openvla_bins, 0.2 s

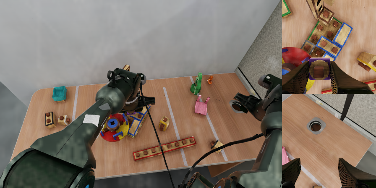R 376 62 527, 36 19 92, 74 55 -40, 56. L -37 57 602, 1 39 92, 100 -8 3, 30. Camera 657, 0 -60 -80

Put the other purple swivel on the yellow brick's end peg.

128 128 128 128 128 128 144 153 135 129 130 154 171 0
